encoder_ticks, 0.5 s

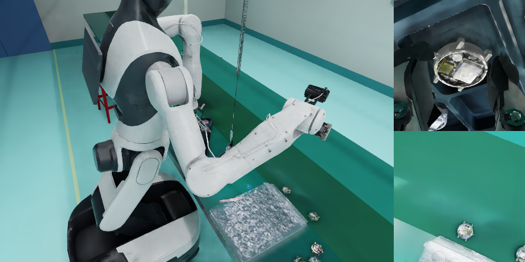R joints -84 -38 121 -106 -20 -25 73, 453 -440 361, 73 32 -60, 40 -92 0, 120. L joints -16 -98 68 -105 141 -19 8, 238 99 30, 0 0 -100, 87 49 0, 34. Camera -228 -853 886, 36 69 -62, 88 -47 0
1089,1612,3428,836,1817,1763,2877,120,1871,932,2821,853,3656,1835,2144,34

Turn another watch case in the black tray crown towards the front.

1089,1612,3428,836,1817,1763,2877,120,1899,942,2817,871,3677,1823,2154,49
